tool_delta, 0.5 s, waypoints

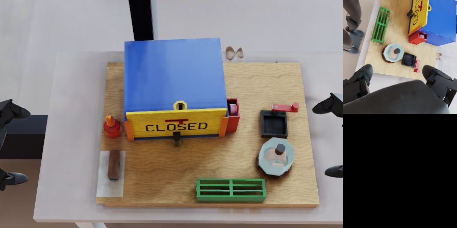R 246 703 303, -53 81 23, -17 -38 91, 89, tips -17 22 127, -19 124 125, -47 34 57. L -254 702 294, 62 74 25, 0 -32 95, 89, tips 35 25 119, 35 129 126, 51 33 44. Camera 892, -1 89 45, 100 1 0

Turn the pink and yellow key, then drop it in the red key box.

R493486489495512523506t500500500i500500500 L500500500500500500505t500501500i500499500m500500500
